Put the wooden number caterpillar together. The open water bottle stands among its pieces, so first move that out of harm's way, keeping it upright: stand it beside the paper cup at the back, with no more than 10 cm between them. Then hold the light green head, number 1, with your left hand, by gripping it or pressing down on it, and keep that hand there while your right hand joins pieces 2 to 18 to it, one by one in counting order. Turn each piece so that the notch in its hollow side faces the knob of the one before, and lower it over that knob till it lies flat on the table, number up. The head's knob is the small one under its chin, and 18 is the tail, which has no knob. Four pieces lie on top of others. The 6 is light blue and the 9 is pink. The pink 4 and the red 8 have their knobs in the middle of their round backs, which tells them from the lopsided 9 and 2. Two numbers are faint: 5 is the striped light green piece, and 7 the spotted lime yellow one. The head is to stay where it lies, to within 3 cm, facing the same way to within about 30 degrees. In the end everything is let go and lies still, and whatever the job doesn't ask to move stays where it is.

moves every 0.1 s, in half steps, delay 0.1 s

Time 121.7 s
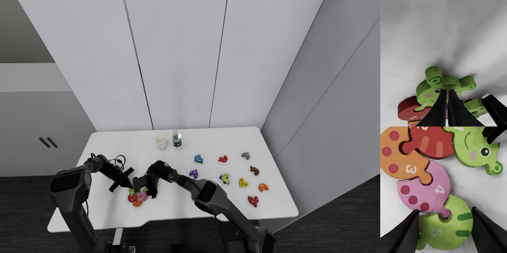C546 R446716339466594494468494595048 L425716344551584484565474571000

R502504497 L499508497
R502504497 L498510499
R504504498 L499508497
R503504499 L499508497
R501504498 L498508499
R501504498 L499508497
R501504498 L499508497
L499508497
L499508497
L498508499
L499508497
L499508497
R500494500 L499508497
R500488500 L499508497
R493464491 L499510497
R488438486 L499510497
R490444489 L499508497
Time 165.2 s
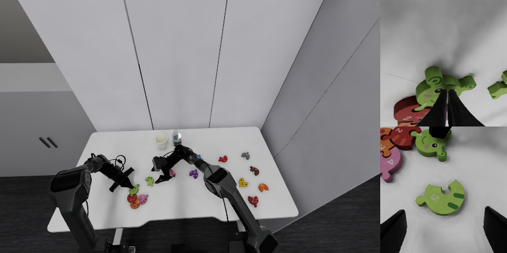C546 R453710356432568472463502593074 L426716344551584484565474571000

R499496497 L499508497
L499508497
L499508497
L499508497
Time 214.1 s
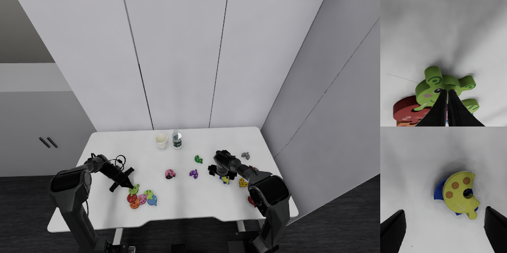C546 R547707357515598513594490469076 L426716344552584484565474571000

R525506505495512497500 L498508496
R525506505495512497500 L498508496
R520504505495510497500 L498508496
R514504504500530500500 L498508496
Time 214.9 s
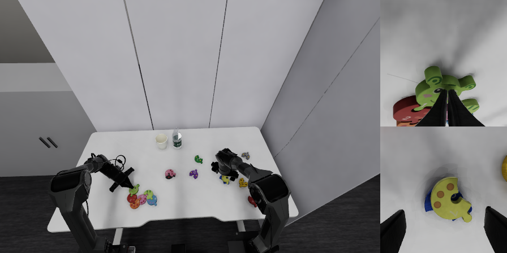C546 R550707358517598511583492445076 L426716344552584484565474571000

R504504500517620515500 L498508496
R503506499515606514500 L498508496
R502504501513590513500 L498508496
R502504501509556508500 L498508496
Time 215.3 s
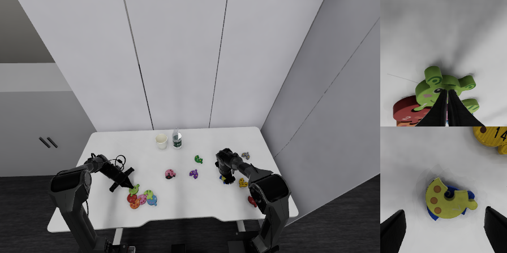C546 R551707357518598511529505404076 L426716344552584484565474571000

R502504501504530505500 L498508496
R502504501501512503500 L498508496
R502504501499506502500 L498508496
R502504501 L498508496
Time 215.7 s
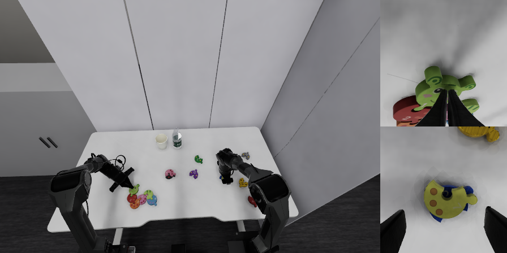C546 R552707357518598511512508401076 L426716344552584484565474571000

R502504501 L498508496
R502504501 L498508496
R502504501 L498508496
L498508496
L498508496
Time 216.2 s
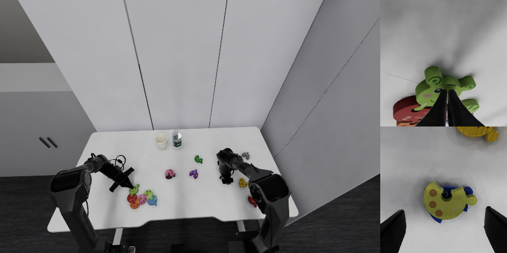C546 R552707357518598510511508401076 L426716344552584484565474571000

L498508496
L499508497
R510512499496498500500 L498508496
R522522499492496498500 L498508496
R520536498489496496500 L498508496
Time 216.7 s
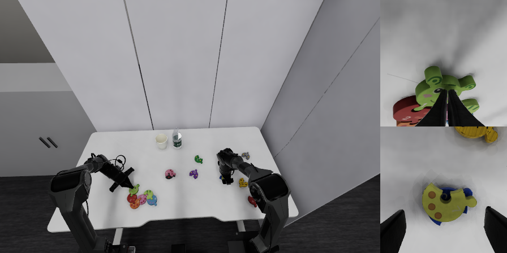C546 R552708357518598509510507401076 L426716344552584484565474571000

R514542497487494495500 L498508496
R507532497490494497500 L498508496
R504520500494494499500 L498508496
R503510502 L498508496
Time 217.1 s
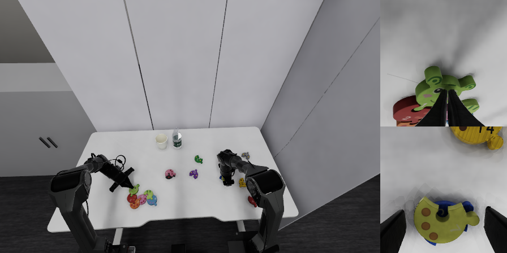C546 R555715357519598503511501401076 L426716344552584484565474571000

R501506503 L498508496
L498508496
L498508496
L498508496
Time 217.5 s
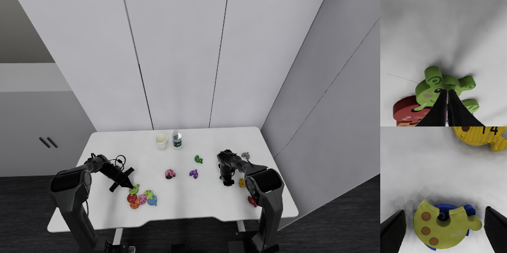C546 R555716357520598502512500401076 L426716344552584484565474571000

R500498500498498499492 L498508496
R500498500498498499492 L498508496
R501500498498498499485 L498508496
R500500496498498499485 L498508496
R500500496498500499485 L498508496
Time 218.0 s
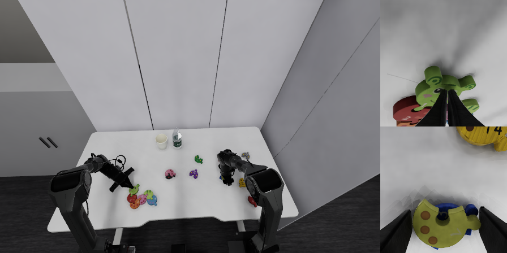C546 R555716358519598503513501401062 L426716344552584484565474571000

R500500496498500499485 L498508496
R500500496498500499492 L498508496
R500500496498500499492 L498508496
R502492497502500501492 L498508496
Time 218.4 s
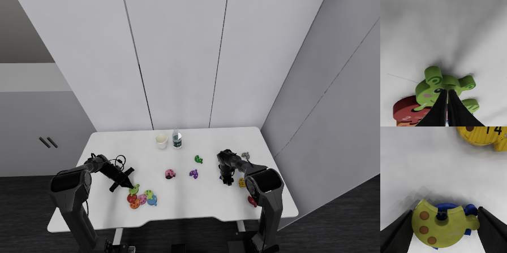C546 R555716358519598503513500401061 L426716344552584484565474571000

R501484498 L498508496
R501472498508500502490 L498508496
R501458498512500503490 L498508496
R499466497510500503490 L498508496
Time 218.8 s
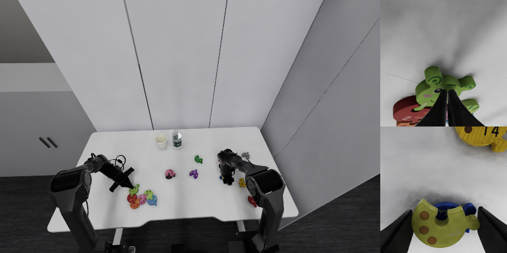C546 R555714358519598504513501401061 L426716344552584484565474571000

R499482497506500501490 L498508496
R501494498 L499508497
R502496497 L498508496
R501496498 L498508496
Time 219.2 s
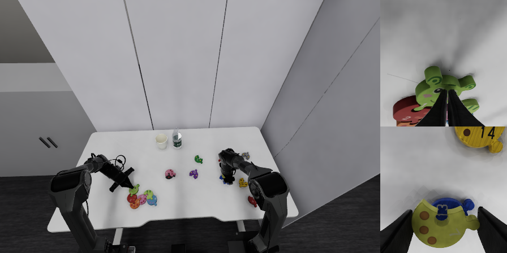C546 R555711358518598507513505401061 L426716344552584484565474571000

R501496498 L498508496
R501496498 L498508496
L498508496
L498508496
L498508496
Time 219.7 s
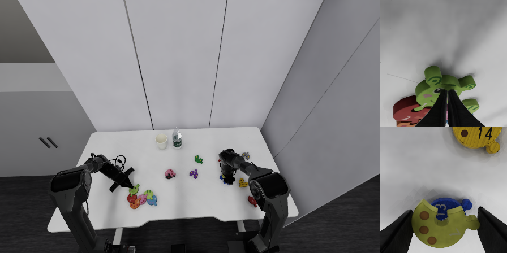C546 R555710357518598507513505401061 L426716344552584484565474571000

L498508496
R492498498500494500490 L498508496
R484496495500488500490 L498508496
R468494490497476501490 L498508496
R456492483497466501490 L498508496
R445492479496458500490 L498508496
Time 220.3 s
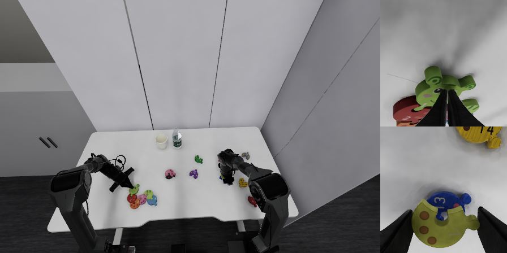C546 R552709357517598509519505402061 L426716344552584484565474571000

R439492473493452500490 L498508496
R436496471491450499490 L498508496
R437498469489450498490 L498508496
R434498470489450498490 L498508496
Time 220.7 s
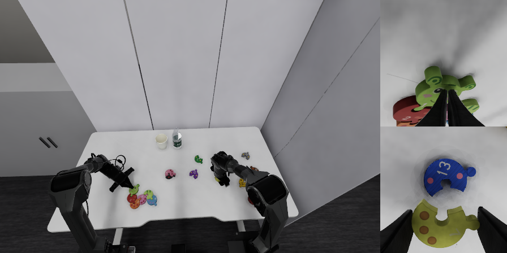C546 R543708353516598511544503410061 L426716344552584484565474571000

R433498472489450498490 L498508496
R432498473490450501490 L498508496
R431500475490450501490 L498508496
R431502475491450499490 L498508496
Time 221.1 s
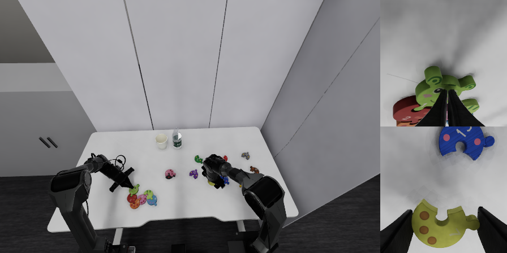C546 R533708349514599510567499426061 L426716344552584484565474571000

R429502474491450499490 L498508496
R429502474491450499490 L498508496
R428502473491450499490 L498508496
R429504471491450499490 L498508496
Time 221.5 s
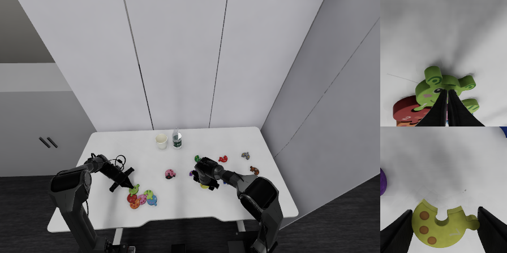C546 R522708345511599511585496448061 L426716344552584484565474571000

R429504471491450499490 L498508496
R429504471491450499490 L498508496
R426502472491448499490 L498508496
R425502469493448500490 L498508496
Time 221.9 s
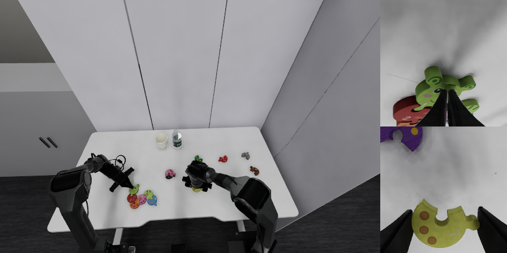C546 R513708341509599510595494470061 L426716344552584484565474571000

R425502469493448500490 L498508496
R423502468493450500490 L498508496
R423502468493450503490 L498508496
R422502467493450503490 L498508496
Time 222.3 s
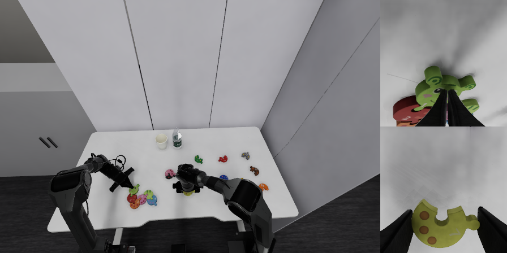C546 R499708336506599510600494502061 L426716344552584484565474571000

R422502467493448503490 L498508496
R422502467495448501490 L498508496
R420502466496448502490 L498508496
R420502466495450504490 L498508496
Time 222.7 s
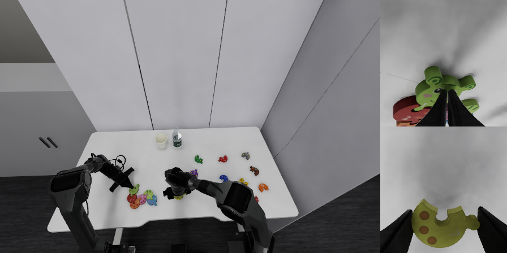C546 R487708331502600509595495530061 L426716344552584484565474571000

R418502465495450504490 L498508496
R418500465497448505490 L498508496
R419500463497448505490 L498508496
R419500463499450506490 L498508496
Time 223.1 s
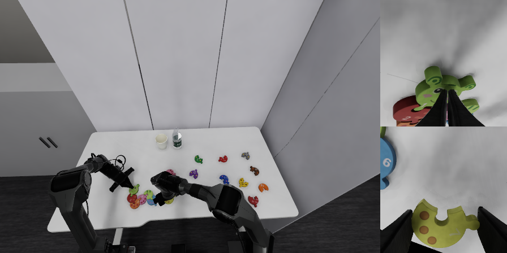C546 R475708326497600508584498555061 L426716344552584484565474571000

R426502468499456506490 L498508496
R442502472499464506490 L498508496
R451502477498472503490 L498508496
R458500480498476503490 L498508496
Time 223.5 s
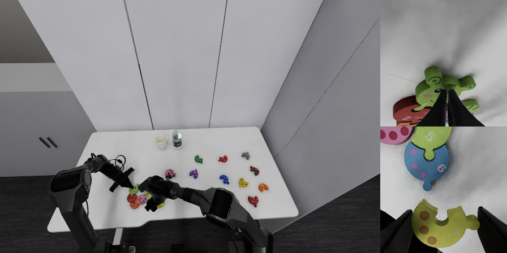C546 R465708322493599508569499573061 L426716344552584484565474571000

R462500482498480503490 L498508496
R474506485498486503490 L498508496
R483512490496492502490 L498508496
R490516497 L498508496
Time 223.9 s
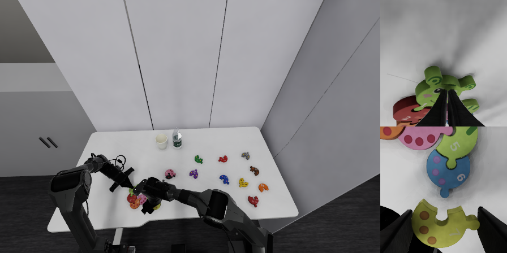C546 R460708320491599507562500579061 L426716344552584484565474571000

R494520499 L498508496
R494516499 L498508496
R493516500 L498508496
R495516501 L498508496
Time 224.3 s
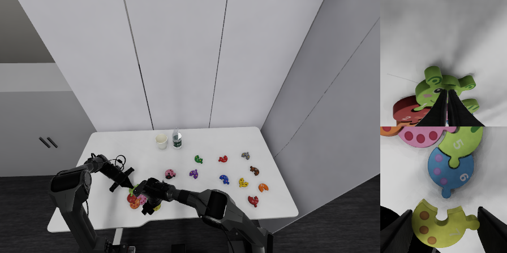C546 R461709320492599506561500579061 L426716344552584484565474571000

R493518503 L498508496
R495518504 L498508496
R495514504 L498508496
R496512502 L498508496
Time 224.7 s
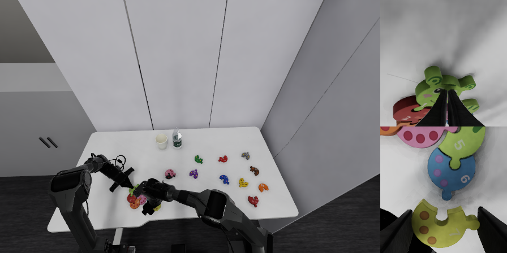C546 R460711320492599506560500580061 L426716344552584484565474571000

R496510502 L498508496
R495508501 L498508496
R495508501 L498508496
R495506501 L498508496
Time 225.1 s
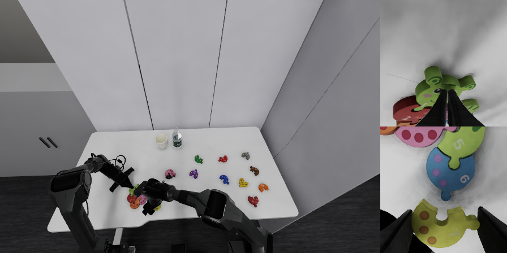C546 R461711320492599506560500580061 L426716344552584484565474571000

R495506501 L498508496
R496504502 L498508496
L498508496
L498508496
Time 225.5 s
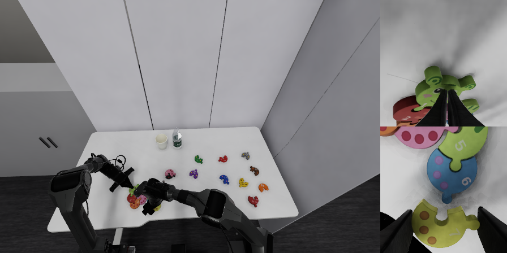C546 R460712320491599505560501580061 L426716344552584484565474571000

L498508496
L498508496
L498508496
L498508496
L498508496
R498498503 L498508496
R498500508 L498508496
R497502510 L498508496
R498506511 L498508496
R500508507 L498508496
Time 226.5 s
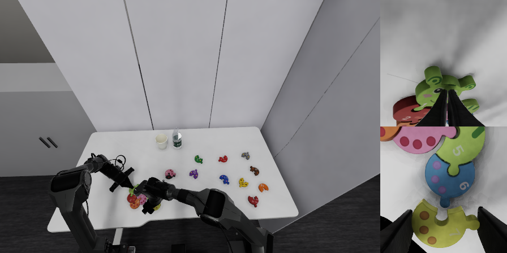C546 R460712322491599505560501580061 L426716344552584484565474571000

R500510504 L498508496
R501506503 L498508496
L498508496
L498508496
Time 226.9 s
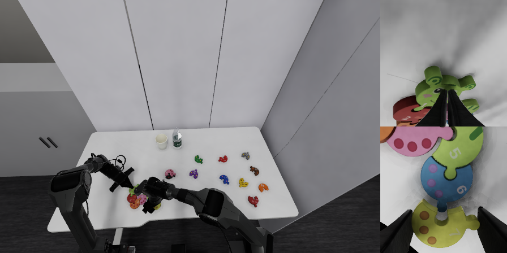C546 R460714322491599505560501580061 L426716344552584484565474571000

L498508496
L498508496
L498508496
L498508496
L498508496
R500504500 L498508496
R500506500 L498508496
R500510500 L498508496
R503514499 L498508496
R503514499 L498508496
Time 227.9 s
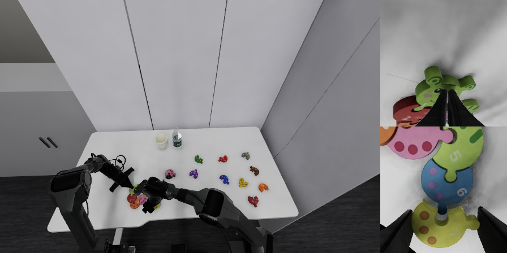C546 R459714323490599505560502580061 L426716344552584484565474571000

R505512499 L498508496
R507512497 L498508496
R507512497 L498508496
R507514497 L498508496
